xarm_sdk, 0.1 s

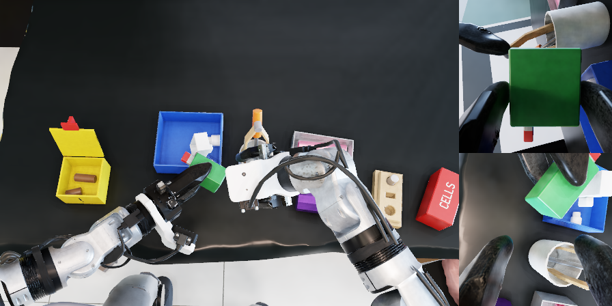R 301 -35 127, 9 58 -81, 87 35 35, 49. L 296 37 105, 80 -58 -15, -2 22 -97, 52. Camera 91 -61 740, 37 9 -92, 24 -97 0
right.set_servo_cartesian([301.2, -35.3, 126.8, 156.7, -28.4, 123.8])
right.set_gripper_position(597)
left.set_servo_cartesian([295.7, 37.1, 104.6, -99.0, 9.5, -127.7])
left.set_gripper_position(635)

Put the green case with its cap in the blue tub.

right.set_servo_cartesian([299.4, -27.4, 129.2, 159.5, -37.2, 115.1])
right.set_gripper_position(592)
left.set_servo_cartesian([295.8, 37.2, 104.5, -99.0, 9.5, -127.7])
left.set_gripper_position(494)
